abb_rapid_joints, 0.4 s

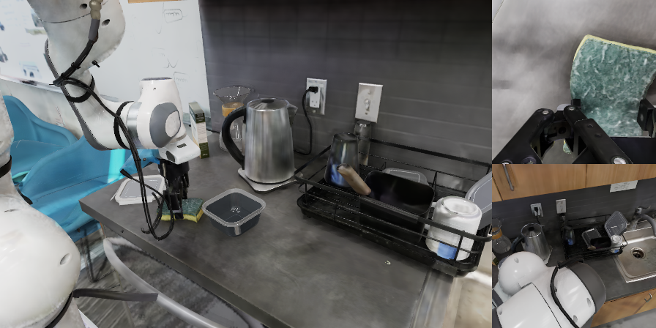R joints 1 3 20 -149 -6 153 83, 410 157 13, 0 0 -100, 85 52 0, 55. Camera -56 -410 506, 71 53 -46, 57 -82 -5
MoveAbsJ [0.5,3.5,19.9,-149.1,-5.6,152.6,83.3], vmax, fine, tool0;
g_MoveTo 54.8;

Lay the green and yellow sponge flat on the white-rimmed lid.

MoveAbsJ [1.7,-2.2,23.3,-145.2,-0.6,143.8,80.5], vmax, fine, tool0;
g_MoveTo 15.5;
